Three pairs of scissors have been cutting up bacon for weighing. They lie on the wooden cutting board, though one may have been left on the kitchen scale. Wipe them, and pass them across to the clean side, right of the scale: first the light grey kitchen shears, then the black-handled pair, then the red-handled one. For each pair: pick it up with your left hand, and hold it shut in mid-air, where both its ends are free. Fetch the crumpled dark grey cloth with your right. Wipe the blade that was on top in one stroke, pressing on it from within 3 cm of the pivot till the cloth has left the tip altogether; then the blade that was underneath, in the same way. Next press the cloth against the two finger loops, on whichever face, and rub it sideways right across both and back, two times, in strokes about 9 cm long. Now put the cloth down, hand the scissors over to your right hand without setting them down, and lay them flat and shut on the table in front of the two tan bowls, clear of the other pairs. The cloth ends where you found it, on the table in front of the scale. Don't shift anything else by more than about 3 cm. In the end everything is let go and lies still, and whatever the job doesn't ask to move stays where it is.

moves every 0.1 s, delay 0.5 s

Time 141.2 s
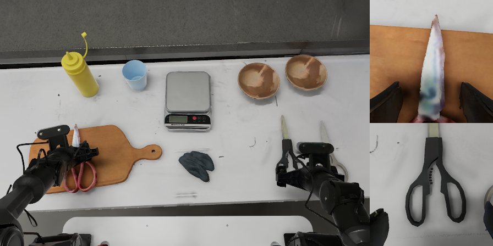C567 R572697301496589545600504499099 L417707320490585551598500520059

R502496500 L501502498
R501497501 L501502498
R501497501 L501501498
R501497501 L501501498
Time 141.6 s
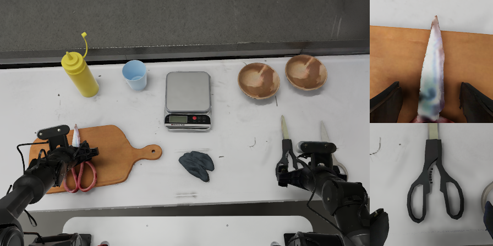C567 R572695300497589545600504499099 L417707320490585551598499520059

R501497501 L500501498
L500501498
L500501498
L500501498
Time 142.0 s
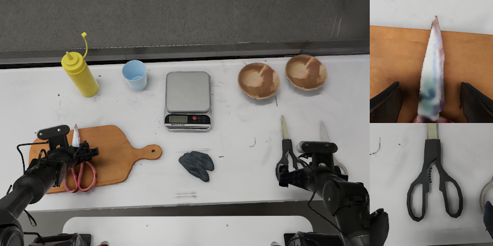C567 R572694300497590544600504499099 L417707320490585551598499520059

L500501498
L500501498
L500501498
hold
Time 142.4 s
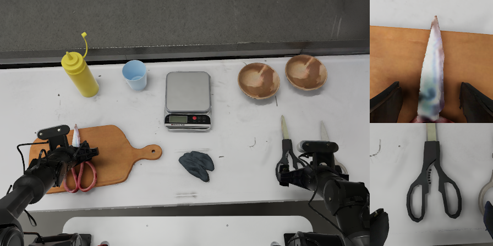C567 R573693300497589545600504499099 L417707320490585552598499520059

L500501499500500500460
L500501499500500500460
R487495508503494500500 L500501499500500500460
R475490516506487501500 L499499499500499500473
